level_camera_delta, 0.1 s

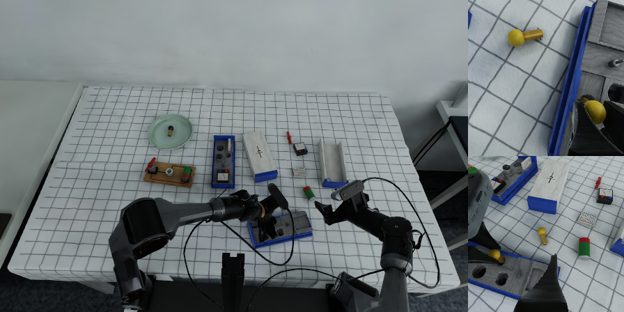R 284 761 358, -40 62 68, 86 1 50, 71. L 120 867 332, 40 90 16, 47 -5 -88, 21. Camera 928, 1 83 56, 100 -1 0

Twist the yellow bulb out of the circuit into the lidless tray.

R500500500500500500499 L503506498499501509493
